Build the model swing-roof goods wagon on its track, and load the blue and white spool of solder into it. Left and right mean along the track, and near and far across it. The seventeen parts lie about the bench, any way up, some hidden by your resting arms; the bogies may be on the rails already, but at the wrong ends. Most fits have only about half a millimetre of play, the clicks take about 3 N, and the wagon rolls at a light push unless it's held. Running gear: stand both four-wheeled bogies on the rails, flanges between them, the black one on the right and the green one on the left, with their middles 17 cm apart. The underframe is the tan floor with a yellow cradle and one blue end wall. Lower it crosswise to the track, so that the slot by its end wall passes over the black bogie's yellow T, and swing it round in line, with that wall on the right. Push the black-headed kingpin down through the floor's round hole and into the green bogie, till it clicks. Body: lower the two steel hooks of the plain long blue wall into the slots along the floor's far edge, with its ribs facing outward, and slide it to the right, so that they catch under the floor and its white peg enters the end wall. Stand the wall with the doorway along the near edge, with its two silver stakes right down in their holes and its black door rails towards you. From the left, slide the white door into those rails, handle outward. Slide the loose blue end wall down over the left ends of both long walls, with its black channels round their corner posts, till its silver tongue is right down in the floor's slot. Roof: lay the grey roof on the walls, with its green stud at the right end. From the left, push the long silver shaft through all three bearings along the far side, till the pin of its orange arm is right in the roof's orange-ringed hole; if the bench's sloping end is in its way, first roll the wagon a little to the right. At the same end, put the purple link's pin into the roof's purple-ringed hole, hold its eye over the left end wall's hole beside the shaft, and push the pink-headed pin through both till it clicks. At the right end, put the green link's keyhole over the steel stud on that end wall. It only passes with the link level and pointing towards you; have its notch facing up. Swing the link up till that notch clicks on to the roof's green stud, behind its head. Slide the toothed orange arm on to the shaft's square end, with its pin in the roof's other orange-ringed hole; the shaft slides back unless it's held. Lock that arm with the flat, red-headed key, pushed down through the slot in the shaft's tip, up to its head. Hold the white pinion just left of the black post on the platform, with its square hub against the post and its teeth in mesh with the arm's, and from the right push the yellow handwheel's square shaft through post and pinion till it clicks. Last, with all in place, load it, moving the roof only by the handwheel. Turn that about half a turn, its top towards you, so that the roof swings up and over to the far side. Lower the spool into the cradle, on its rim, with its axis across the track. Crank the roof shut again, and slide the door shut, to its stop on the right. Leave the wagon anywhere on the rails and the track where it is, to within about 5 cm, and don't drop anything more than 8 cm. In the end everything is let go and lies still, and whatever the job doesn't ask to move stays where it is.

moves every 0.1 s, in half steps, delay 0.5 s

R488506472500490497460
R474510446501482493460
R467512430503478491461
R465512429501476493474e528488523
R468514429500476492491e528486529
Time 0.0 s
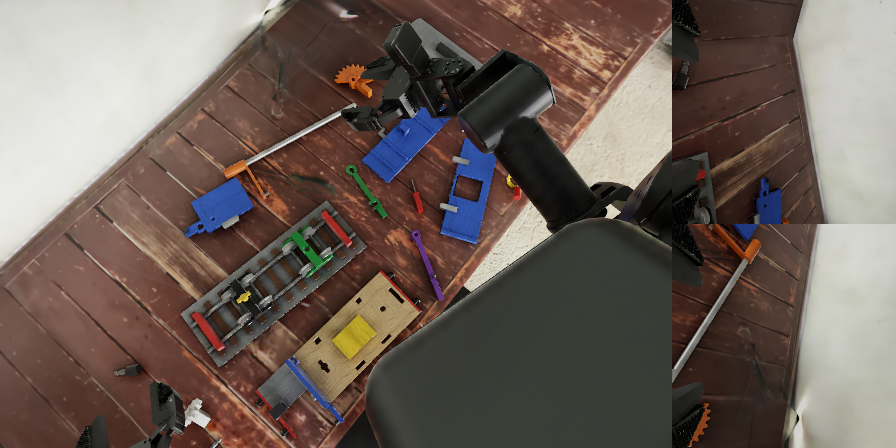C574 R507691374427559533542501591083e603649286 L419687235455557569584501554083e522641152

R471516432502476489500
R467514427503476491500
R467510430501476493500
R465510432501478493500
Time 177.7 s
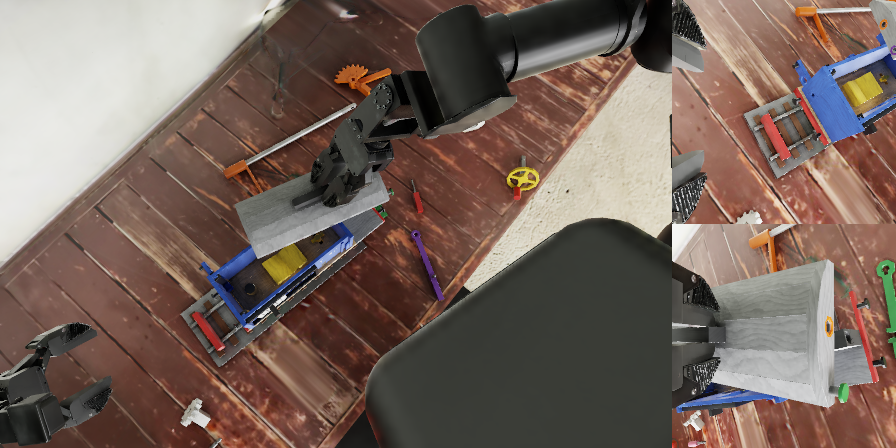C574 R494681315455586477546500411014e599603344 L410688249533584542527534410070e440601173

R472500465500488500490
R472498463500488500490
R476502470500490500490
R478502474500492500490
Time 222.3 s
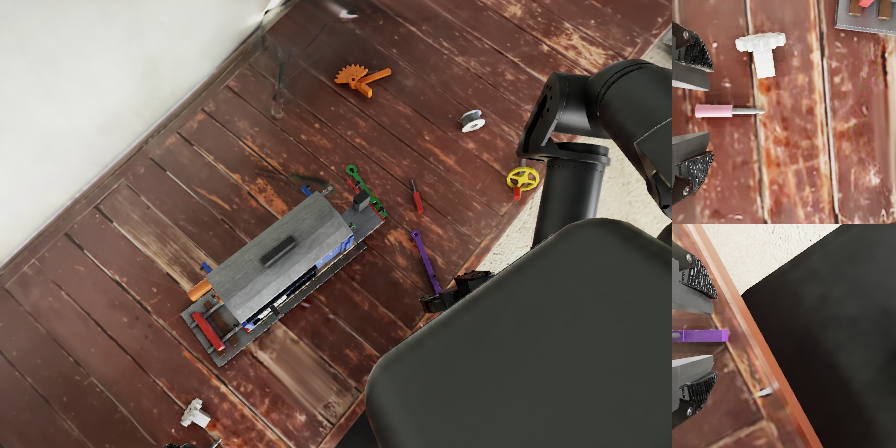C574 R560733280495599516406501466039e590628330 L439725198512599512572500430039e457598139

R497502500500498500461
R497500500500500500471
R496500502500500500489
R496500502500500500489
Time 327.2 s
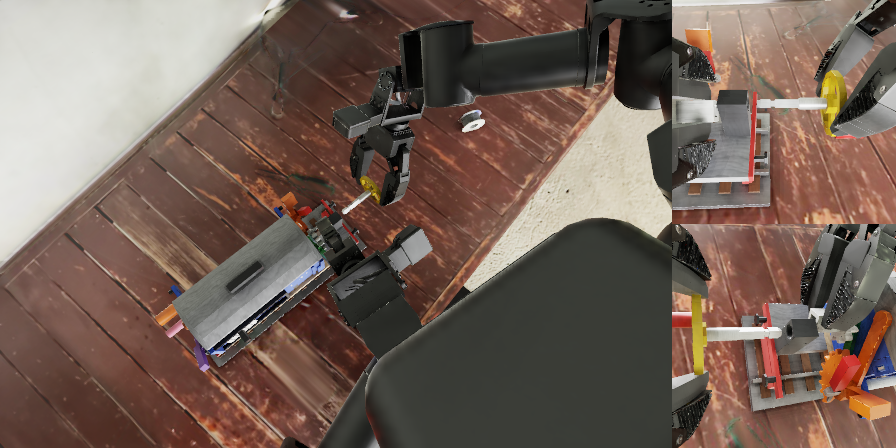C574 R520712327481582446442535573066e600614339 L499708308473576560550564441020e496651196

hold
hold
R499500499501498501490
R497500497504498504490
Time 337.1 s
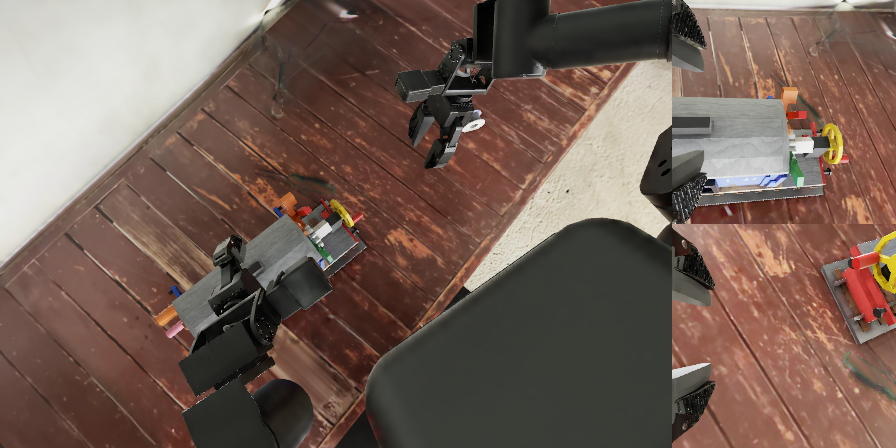C574 R548716352475592469467522592054e618600338 L471678285498583555559546433070e465634170

R551508534507504496500 L428502460490496493500e489476473
R535506522506502497500 L453500475493498496500
R529504519506502497500 L451502473496498496500
R533506523506502497500 L447502466493500493500
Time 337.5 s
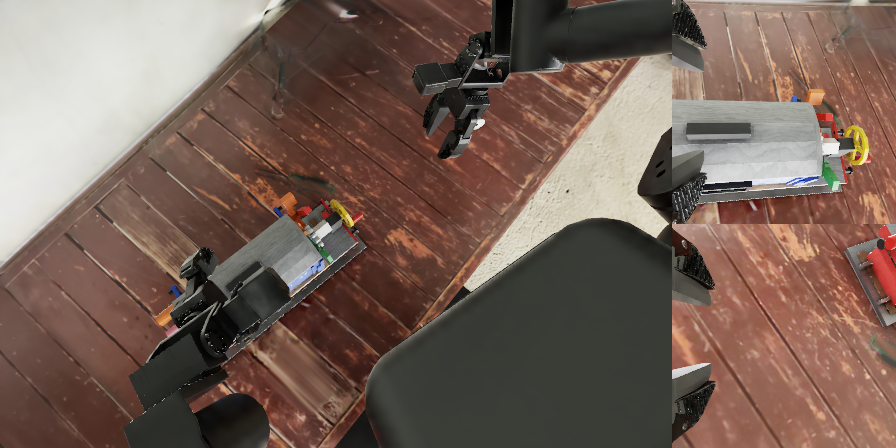C574 R556717359476594474470518594054e620597338 L461678279502586552560540431070e462630165

R541506530507502496500 L427502458490496493500
R529504519 L451500476496498496500
R527504518504500498500 L451500476496498496500
R533504523507500498500 L445502468493498493500
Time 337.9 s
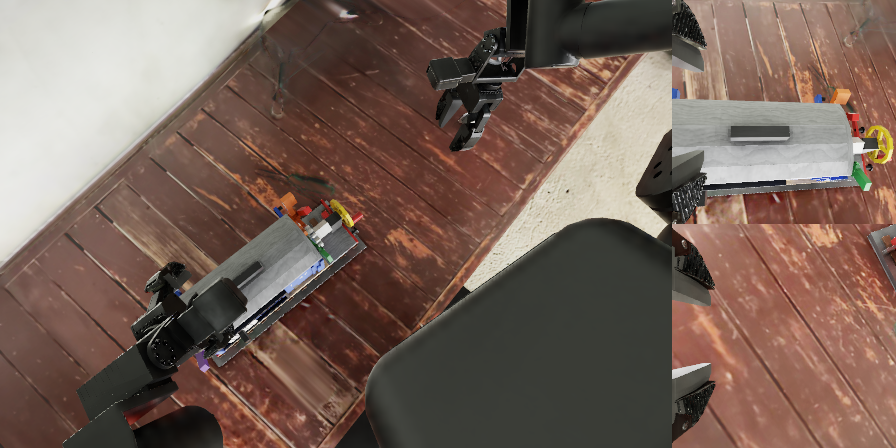C574 R564718364478595479472514595054e622595338 L451678273505588547562534429070e460625161

R539504526507500496500 L437500465491496495500
R535504524506500497500 L438500467491498495500
R535504524507500498500 L437502465493500493500
R530504520506500497500 L450500475496498496500
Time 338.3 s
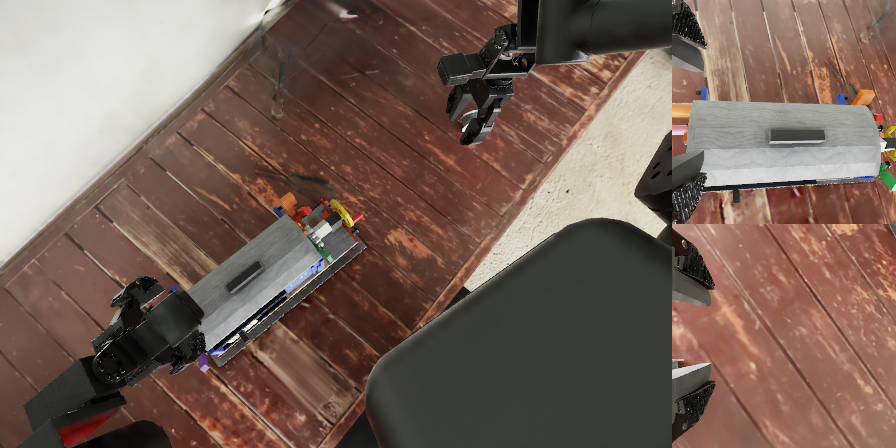C574 R569718369478596483473511596054e623593338 L441678267509590543564528428070e457621158

R527504518504500496500 L454500476496498496500
R528502520506500497500 L452502472493498493500
R532502522506498497500 L442502468491496495500
R533502523506498497500 L448502473494498495500
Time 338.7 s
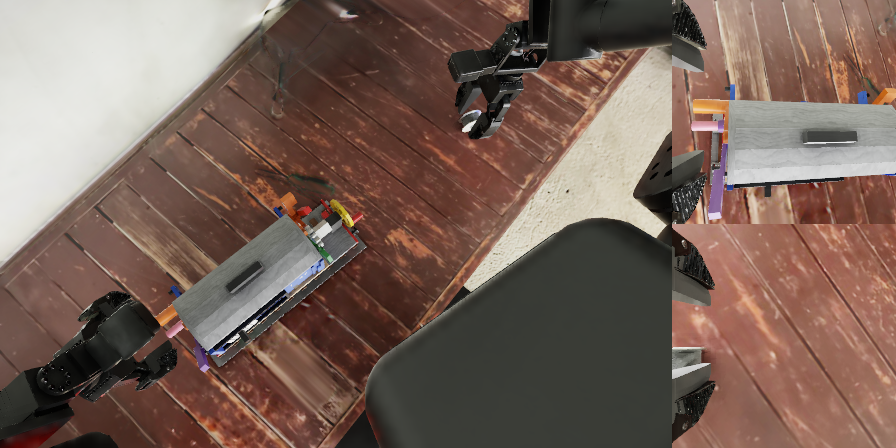C574 R576719374480597488473507596054e624592337 L429679259513592538565521427070e455618157

R529502519 L457508476496500496500
R527502518504500498500 L461510480496498496500
R517502511 L480506489
R516502509504500498500 L486512495497500497500
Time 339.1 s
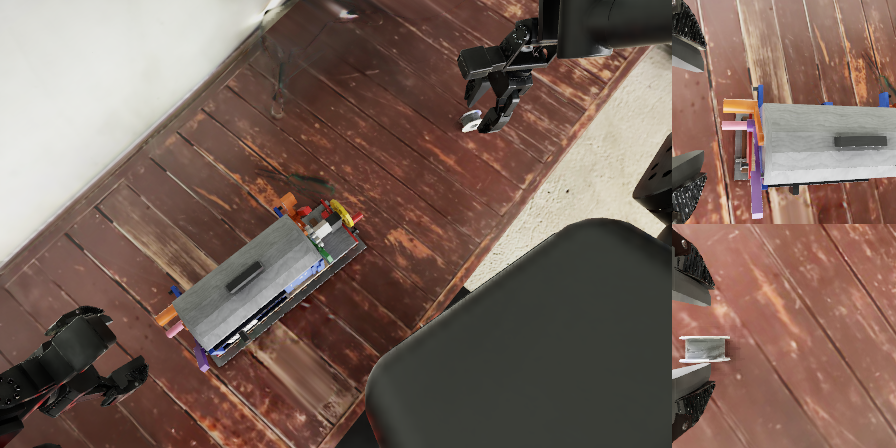C574 R581719378482598491472504596054e624591337 L419679254516593534567515427070e453616158

R517502511 L487518493
R517502508 L490516493
R510502504 L494516497
L499518501
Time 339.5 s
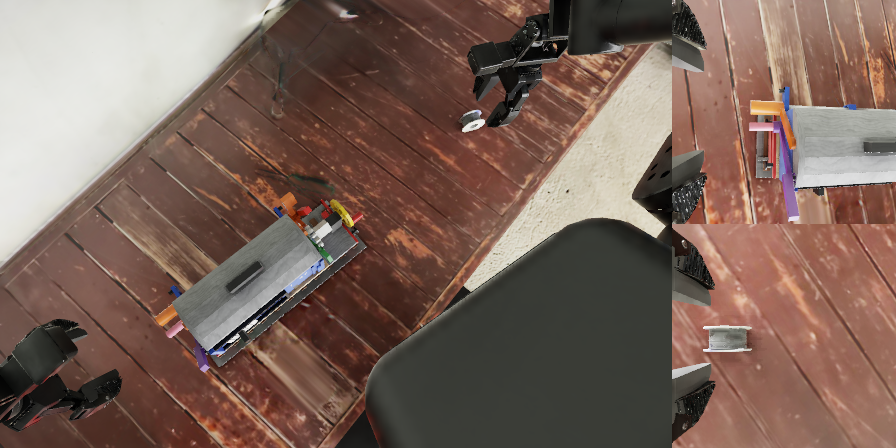C574 R586719382483598494472501596054e624590337 L412681249518593531568512427070e451615160

L500518500
L500512500
L501514499
L503516500
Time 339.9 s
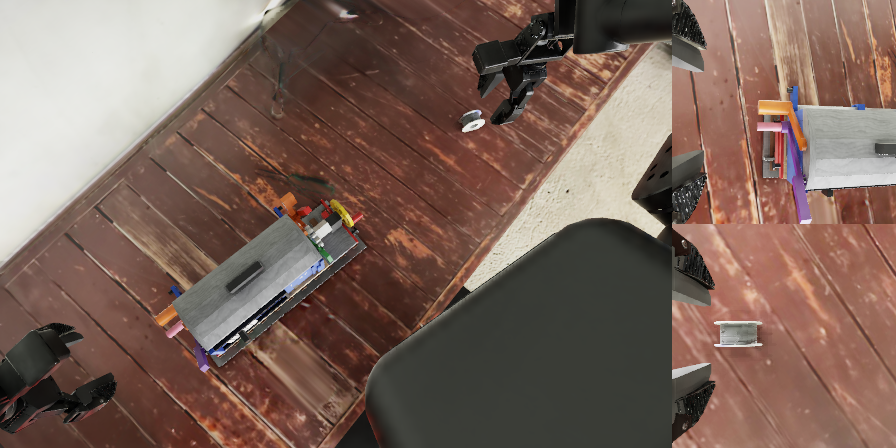C574 R588719383483598495473500596054e625590337 L410683248519593530567510427070e451615162

L503518500
L503516500
L503510500
L503506500
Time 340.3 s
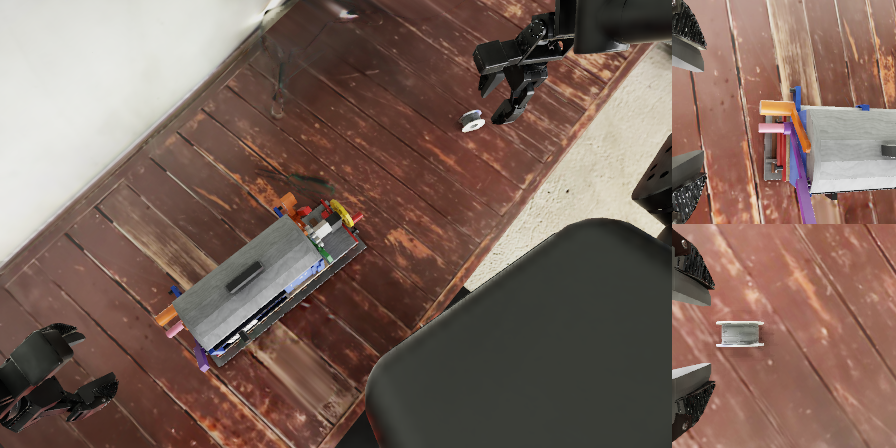C574 R588719383483598495472500596054e625590337 L409686248518593530567511427070e451616162

hold
hold
hold
hold
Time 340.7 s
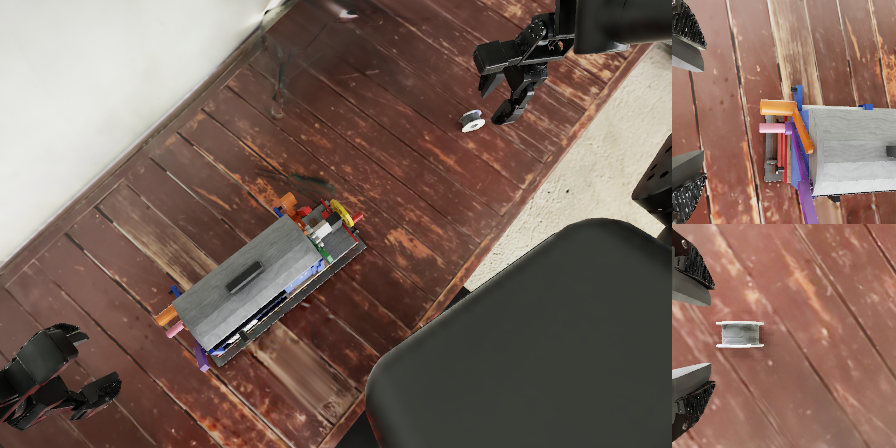C574 R588719383483598495472500596054e625590337 L410688248519593530567510427070e451617163

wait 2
R496518499
R493530499
R491532497
R494522503
R496514502
R494510503
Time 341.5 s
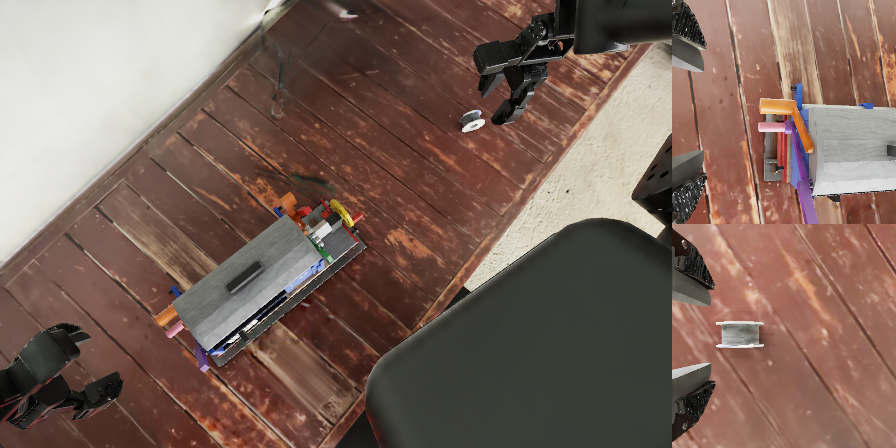C574 R588721383484599495472500596054e624592337 L410688248519593530567510427070e451617163

R496512504
R496514502
R496512502
R497512503
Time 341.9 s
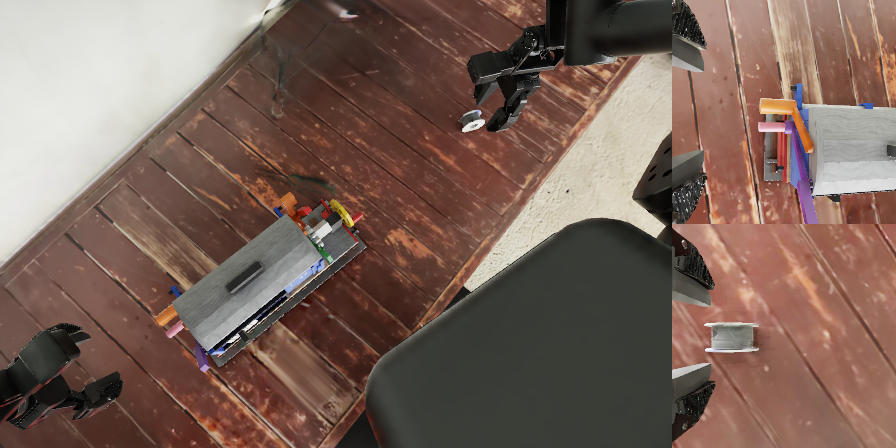C574 R587726382483598495472501596054e623597336 L410688248519593530567510427070e451617163

R496508504
R497504503501500499460
R497500503503500500460
R496498502501500501460
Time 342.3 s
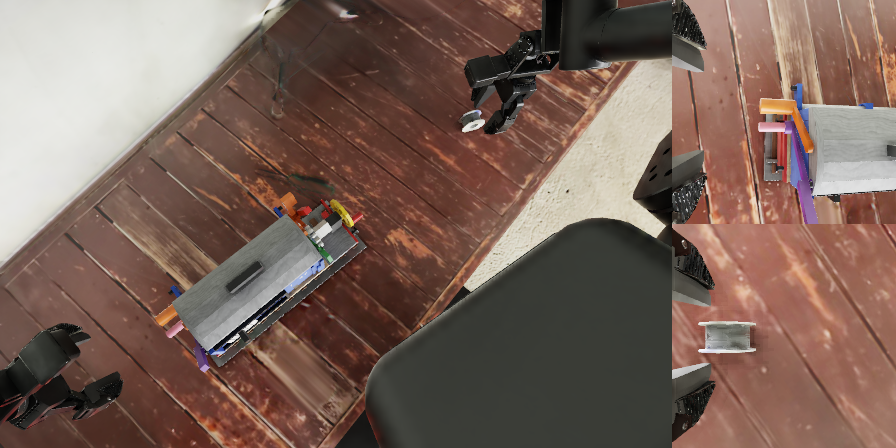C574 R586729382483598495472500596054e622599336 L410688248519593530567510427070e451617163

R497498500500500500472
R500498500500500500474
R500498500500500500474
R499498501500500500474
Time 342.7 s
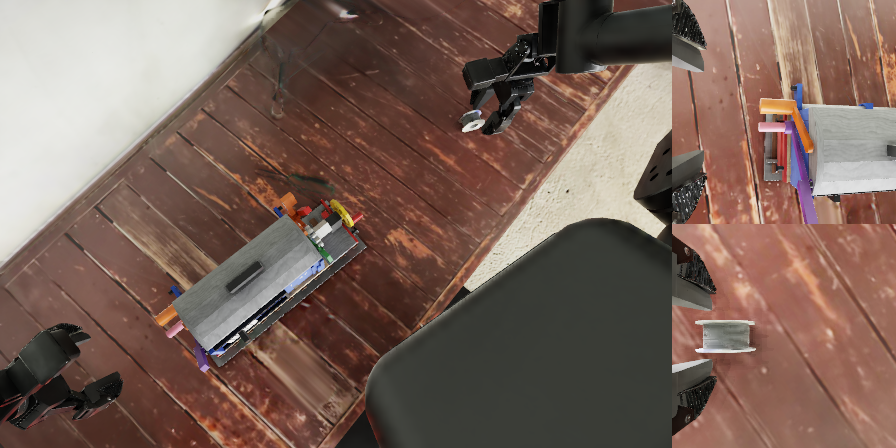C574 R586731382484599496472500596028e621601336 L410688248519593530567510427070e451617163

hold
hold
hold
hold
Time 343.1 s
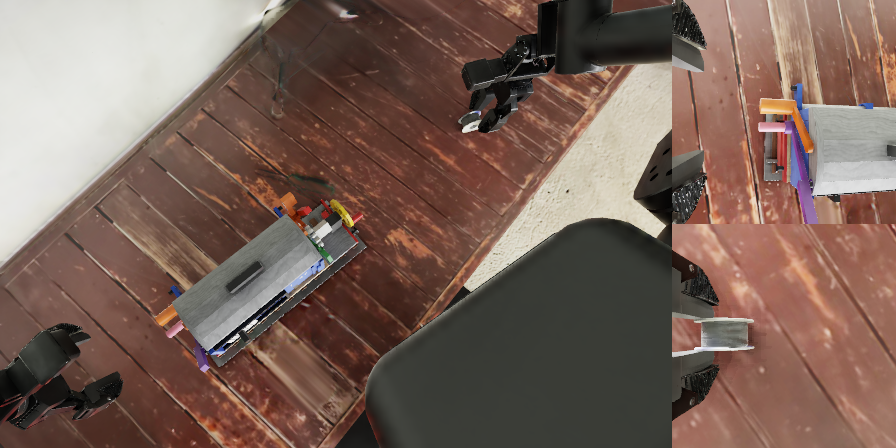C574 R586730382484599496472500596027e622598336 L410688248519593530567510427070e451617163

R494466497499500501490 L525480520504514504500
R488432492499498504490 L548460542510528510500
R470436480496494510490 L551456545513530512500
R451462462492492514490 L541466536510524510500
R442474454491492516490 L538470530509522508500
R465482473495496509490 L525478520506514505500
R464482474495494511490 L522478521507514507500
R454478465492494514490 L528472526509518508500
R446474458491492516490 L535468530509522508500
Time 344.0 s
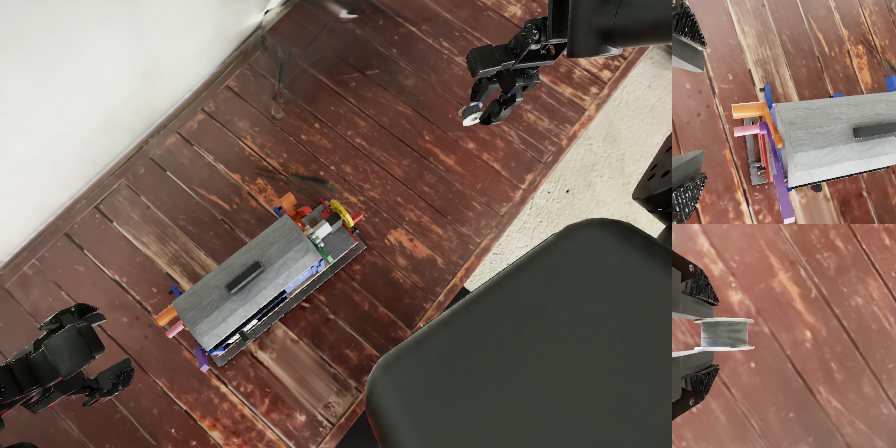C574 R580719378477597492470501595027e624591337 L419682256518592534552520417070e451616162

R464482471495494511490 L522478521504516507500
R464482474495496511490 L523478522507516507500
R454476467492494514490 L531474526509520508500
R444472458489492517490 L535470530510522510500
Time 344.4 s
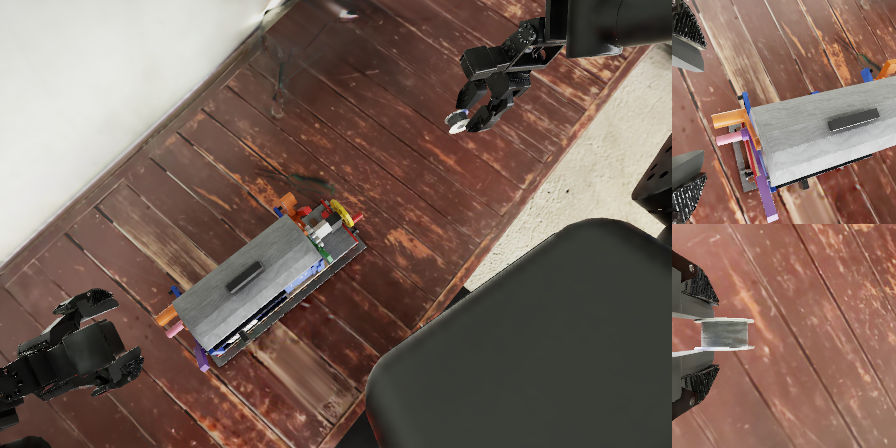C574 R571715372469594486466503594027e625588337 L425677261518591536541527413070e451616162

R461482474495496511490 L523478522506514505500
R460480476495496511490 L522478521506514505500
R449474466493494516490 L528474526509520508500
R441470461492492517490 L534470532510522510500
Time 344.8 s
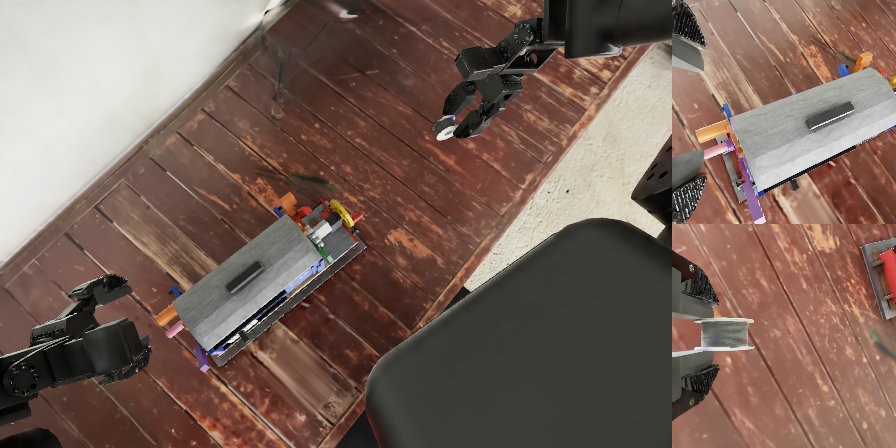C574 R562710365461590480461504592027e625587337 L430673266518590539528533410070e451616162

R460482473495494511490 L520478522507514507500
R458480474493494513490 L520480519507516507500
R449474466493494516490 L525476523509520508500
R439470462492494517490 L531472529509522508500
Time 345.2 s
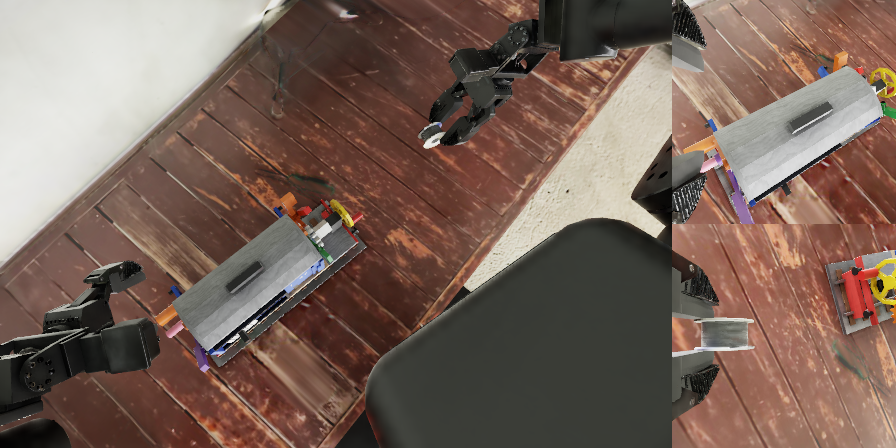C574 R553706359454585474458505590027e625587337 L435668270519589541516538409070e450616164

R457480473493496513490 L519480521506514505500
R457480473493494513490 L517482516507514507500
R451476468493494516490 L522480518509518508500
R439470462491494519490 L526476525509520508500e499510521
